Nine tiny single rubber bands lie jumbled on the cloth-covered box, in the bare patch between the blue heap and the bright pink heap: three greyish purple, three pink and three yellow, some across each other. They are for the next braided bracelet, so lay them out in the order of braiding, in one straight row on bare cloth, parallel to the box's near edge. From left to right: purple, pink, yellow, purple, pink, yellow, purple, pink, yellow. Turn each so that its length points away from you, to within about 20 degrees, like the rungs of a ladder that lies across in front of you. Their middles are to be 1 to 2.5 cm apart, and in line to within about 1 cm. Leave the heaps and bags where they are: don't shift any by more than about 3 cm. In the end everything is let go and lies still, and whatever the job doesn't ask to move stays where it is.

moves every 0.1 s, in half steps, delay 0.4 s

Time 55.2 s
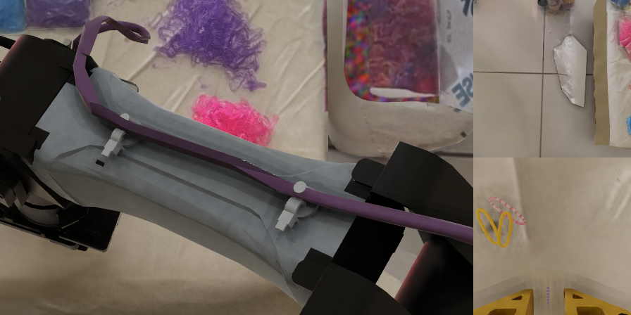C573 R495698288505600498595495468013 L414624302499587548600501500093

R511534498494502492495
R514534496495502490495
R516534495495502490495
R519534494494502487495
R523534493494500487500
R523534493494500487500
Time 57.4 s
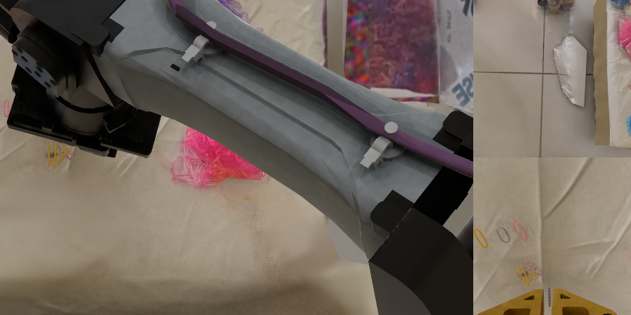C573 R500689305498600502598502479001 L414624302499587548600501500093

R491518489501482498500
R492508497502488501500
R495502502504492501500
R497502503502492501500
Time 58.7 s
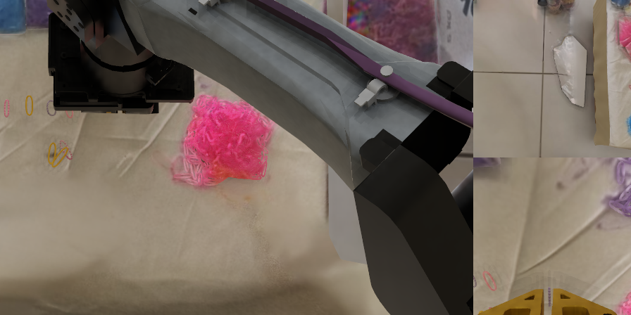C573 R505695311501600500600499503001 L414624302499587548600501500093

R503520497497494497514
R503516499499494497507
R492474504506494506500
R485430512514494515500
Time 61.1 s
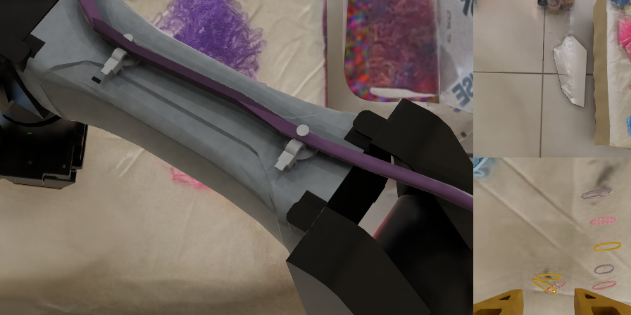C573 R491694300500600500509500600025 L414624302499587548600501500093

R498502499502494501500
R498502499502494501500
R498502499502494501500
R496500499502494501500
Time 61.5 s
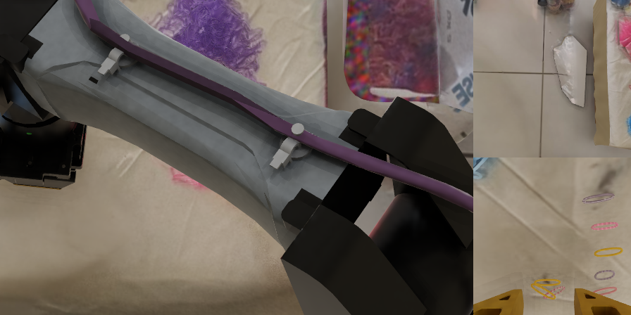C573 R491694300500600500508500600025 L414624302499587548600501500093

R496500499502494501500
R498500499502494501500
R497500501502496501500
R499502502502498501500
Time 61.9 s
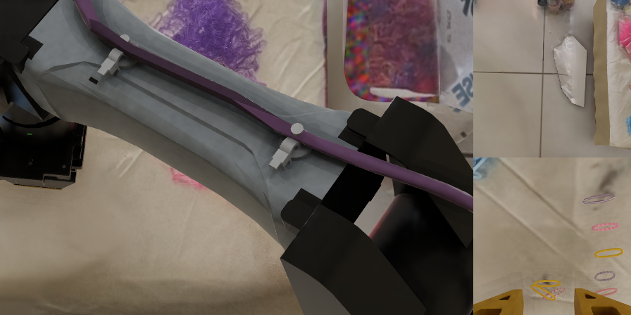C573 R491694300500600500508500600025 L414624302499587548600501500093

R499506502
R500510500
R500510500
R499506502
R499502504
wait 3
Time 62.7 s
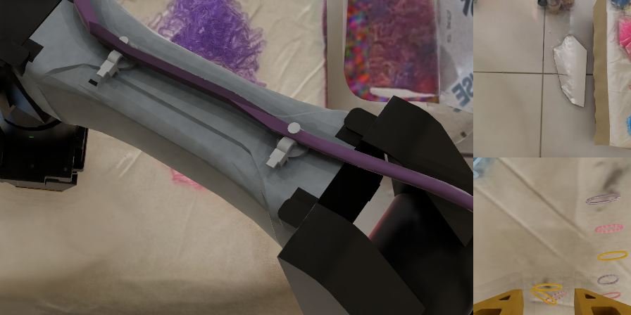C573 R491696300500600500508500600025 L414624302499587548600501500093

R499498502
R501496503
R499496502
R499498502
R499500502
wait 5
R503506499501500498500
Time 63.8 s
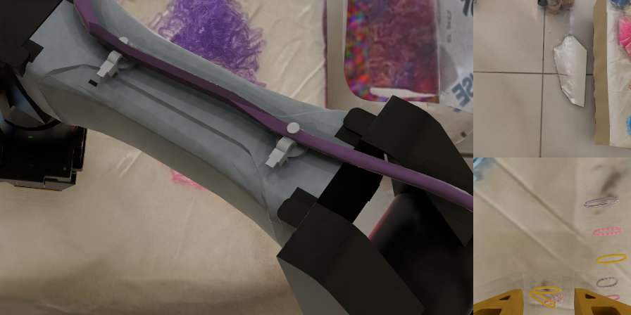C573 R491696300500600500508500600025 L414624302499587548600501500093

R503514497499500497500
R505520498497500497500
R505522498495500496500
R505528498496500494500
R504530495496500494500
R504528493496500494500
R506534494494500492500
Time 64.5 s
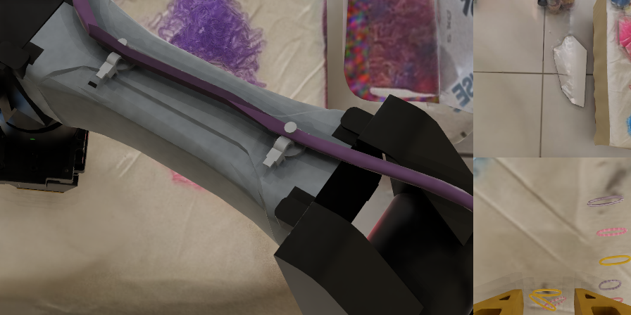C573 R491697300500600500507500600025 L414624302499587548600501500093

R508534494494500492495
R508534496494500492495
R508534494494500494492
R509534492492500493492
R508534490492500493492
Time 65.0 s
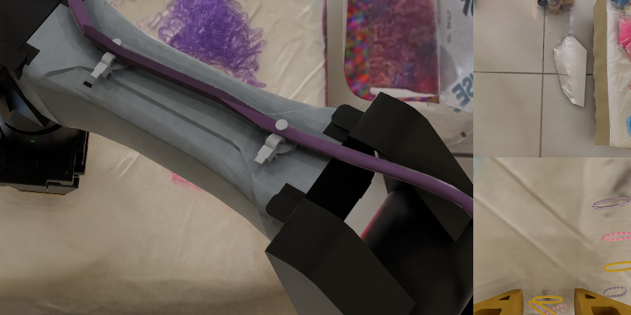C573 R492698300501600500507500600024 L414624302499587548600501500093

R508534490492500493493
R508534490492500493495
R508534490492500493495
R505528491494500494506
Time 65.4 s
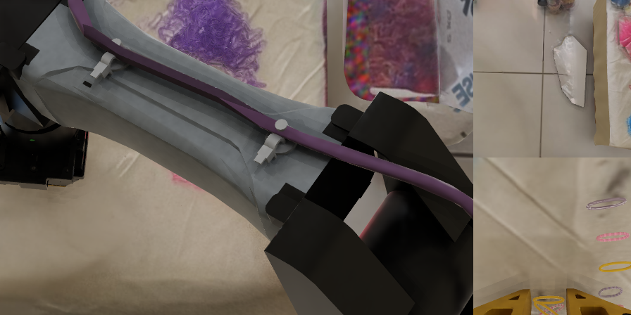C573 R492698301502600501507499600015 L414624302499587548600501500093

R505522491496500494500
R496476499502500505500
R489428507509500516500
R507404523508500513500
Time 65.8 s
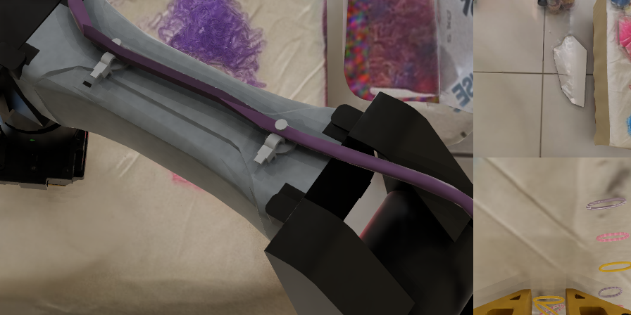C573 R492698301502600501507499600015 L414624302499587548600501500093

R524380540508498509500
R538394555508490509500
R549418567509486510500
R555464550503482503500
R548498533497480497500
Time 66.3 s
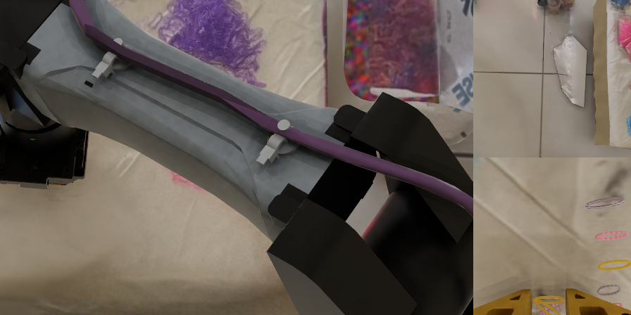C573 R492697301501600501506499600015 L414624302499587548600501500093

R521504507498482499500
R499510491500484500500
R493508489500490500500
R489498496501494503500
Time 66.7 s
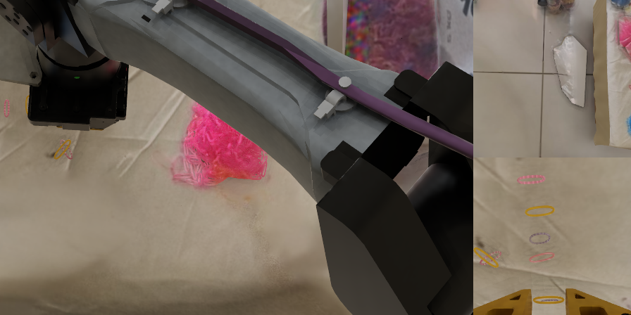C573 R499693311500600502502498600015 L414624302499587548600501500093

R489492501503496503500
R491490501
R491490501
R494490500
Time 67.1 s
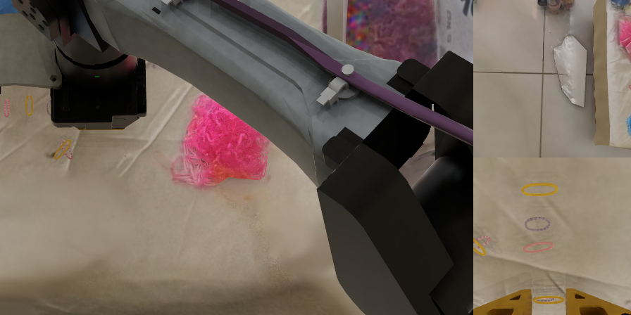C573 R501696311502600500496500600015 L414624302499587548600501500093

R494490500
R494490500
R494490498
R494490498
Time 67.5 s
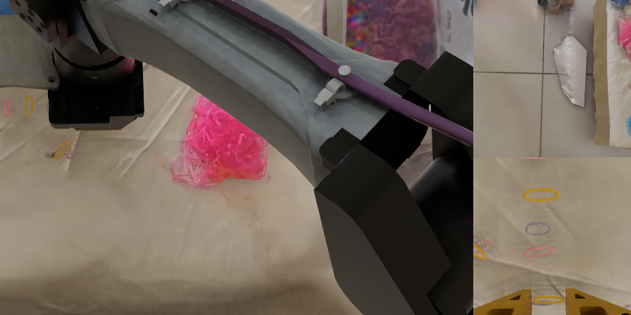C573 R501696311501600500495500600015 L414624302499587548600501500093

R494490498
R494490498
R494490498
R493498496
R491506495
R493510496
R496508499500500500500
R500512500499502497500
R502516501
R503522499496502494500
R503524499496502494500
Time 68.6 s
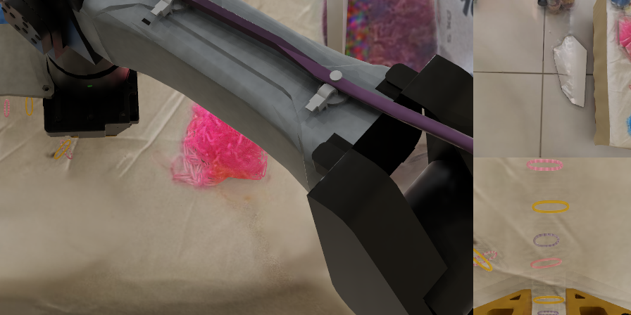C573 R500697310501600501494499600015 L414624302499587548600501500093

R505526498496502494500
R506532496494502494500
R506530496494502494514
R505528498496502494506
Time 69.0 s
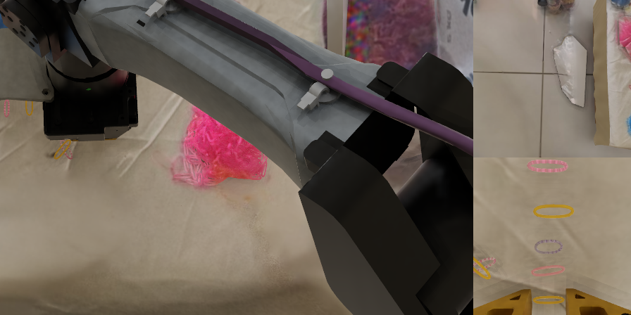C573 R500698310502600500494500600015 L414624302499587548600501500093

R496478507504502506500
R488426515514502515500
R489404507510518514500
R490382499507536511500
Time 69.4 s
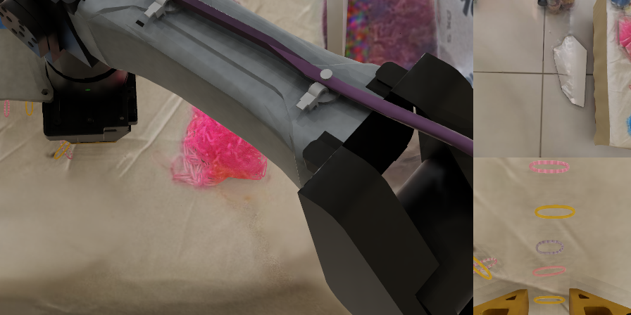C573 R500698309502600500493500600022 L414624302499587548600501500093

R482400483504572512508
R479430469504602512508
R482452454499624510505
R483464450497636509500
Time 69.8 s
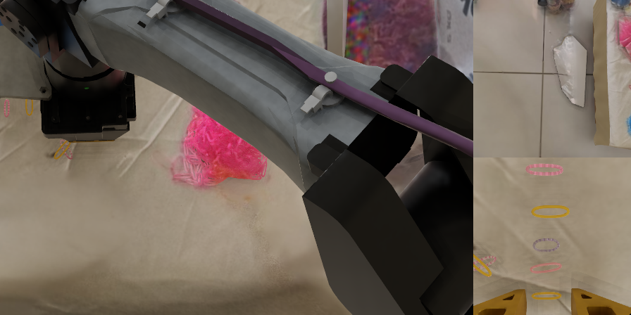C573 R499696310501600502496499600021 L414624302499587548600501500093

R484464465499622510500
R486462478502604511500
R491486490502570507500
R495516496499544502500
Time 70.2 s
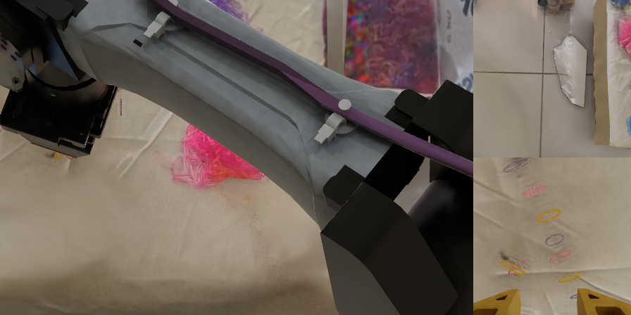C573 R496691306500600503537497593028 L414624302499587548600501500093

R496512501501526504500
R496506501501516504500
R496502501501512503500
R493496502501510504500
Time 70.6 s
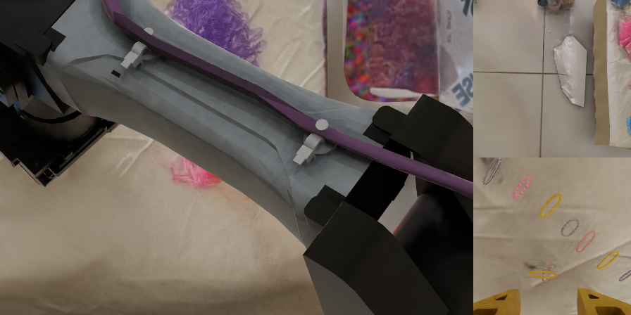C573 R495693301503600501572497569028 L414624302499587548600501500093

R493494502501508504500
R494494500499508504500
R496496501499506502500
R496494501499506502500
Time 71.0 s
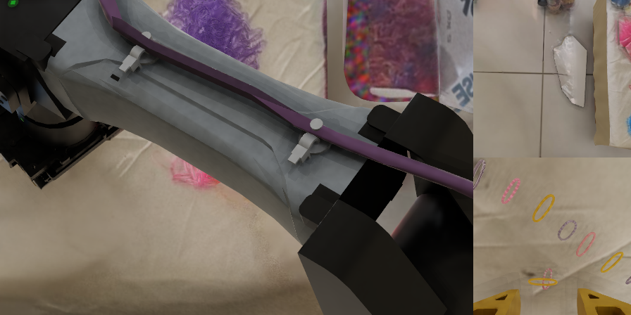C573 R495695301503600501576497565028 L414624302499587548600501500093

R496494501499506502500
R496494501499506502500
R496494501499506502500
R496494501499506502500
R496494501499506502500
R497508497497508501505
R496520494496510501505
R498526493494508500500
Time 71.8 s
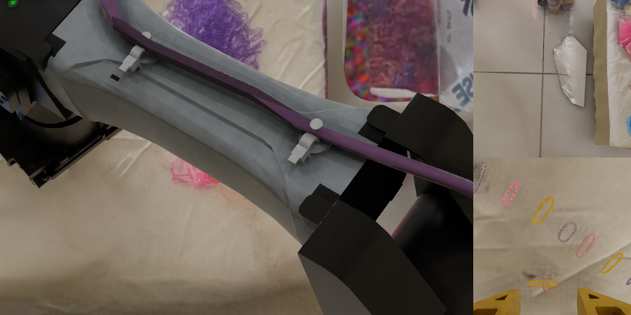C573 R495695301502600501577497564028 L414624302499587548600501500093

R500532494492506497500
R503532492493504496500
R504530493495502496500
R504528495495502496500
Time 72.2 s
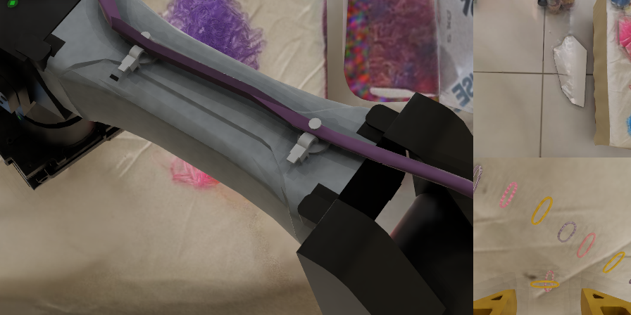C573 R495696301502600501579498561033 L414624302499587548600501500093

R506534494494502494500
R506534494494502494495
R506534494494502494495
R506534494496502494492
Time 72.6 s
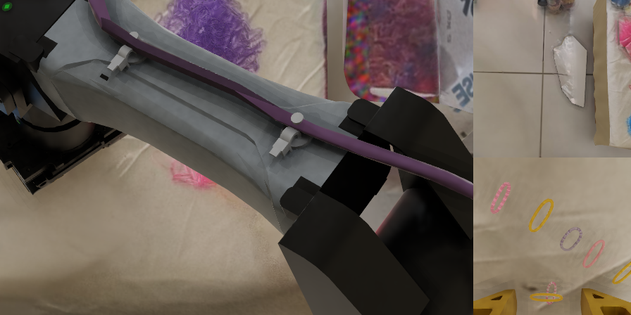C573 R495698300504600499580498560033 L414624302499587548600501500093

R508534494496500494492
R508534494496500494492
R510534495496500494492
R511534493496500494492
R511534493496500492492
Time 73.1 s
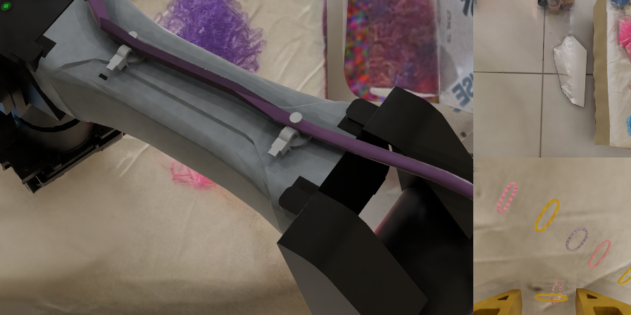C573 R494698300503600498581499559025 L414624302499587548600501500093

R511534493496500492493
R511534493494500492495
R511534493494500494495
R511530493496500494506
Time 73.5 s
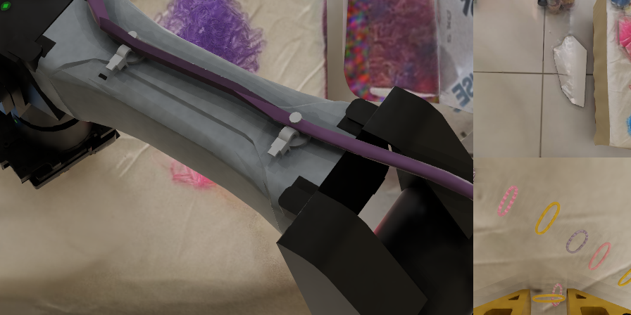C573 R494698300503600498581499559016 L414624302499587548600501500093

R510528495496500494500
R510524495498500495500
R508522496
R499476502504500506500
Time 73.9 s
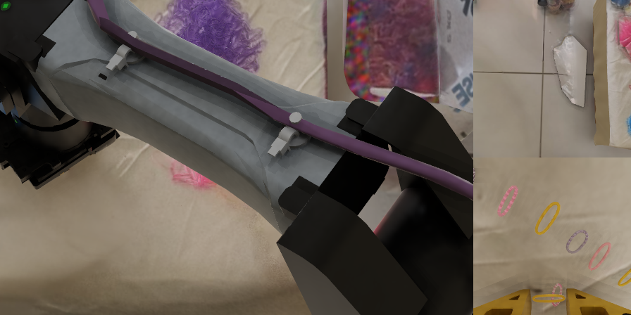C573 R494698300503600498581499559016 L414624302499587548600501500093

R491430508511500517500
R512406521513486513500
R531384534513472511500
R557408545513432506500
R582444556511400504500
R599468557511374499500
R603480552511360498500
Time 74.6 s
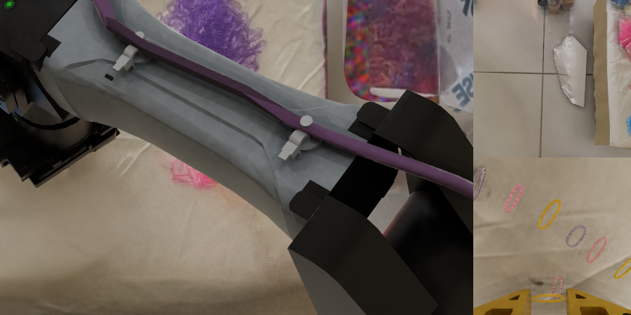C573 R494695301500600499579500561016 L414624302499587548600501500093

R573476546512374502500
R550470540515394505500
R519494519509424503500
R502526501504448499500
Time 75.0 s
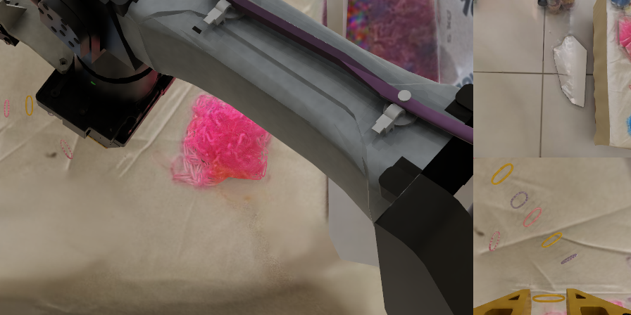C573 R506690308500600500548501588016 L414624302499587548600501500093

R497522497503468499500
R500516500503482499500
R501510503503488499500
R503508503503492499500
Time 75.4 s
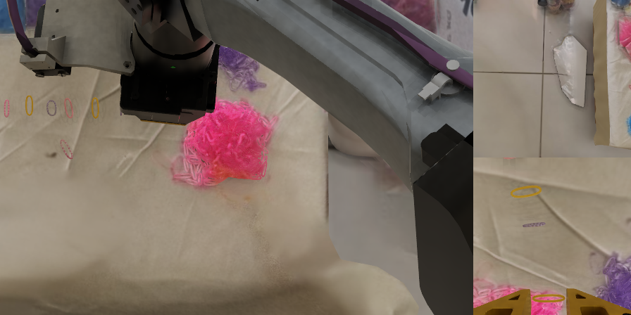C573 R514692312500600499505501600016 L414624302499587548600501500093

R506508502501492498500
R506508500501494498500
R506508500501494498500
R506508500501494498500
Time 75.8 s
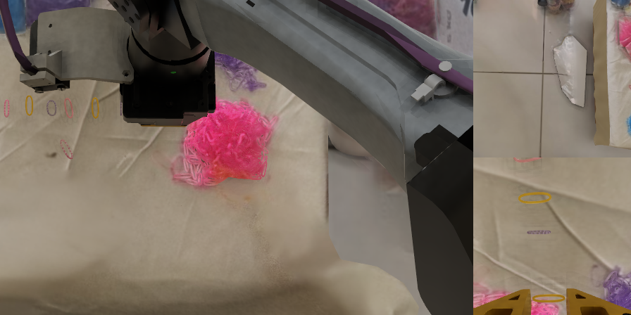C573 R513693312499600500497500600016 L414624302499587548600501500093

R506508500501494496500
R507508498501494496500
R507508498501494496500
R507508498501494498500
R507508498
R507508498
R506506500
R506506500
R506506500
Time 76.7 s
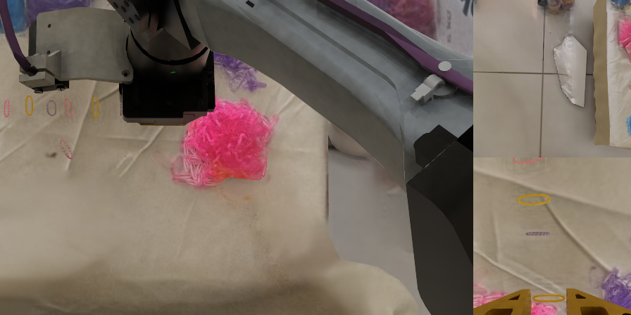C573 R513693312499600501497499600016 L414624302499587548600501500093

R506504500
R504502501
R504502501
R505514498497498497500
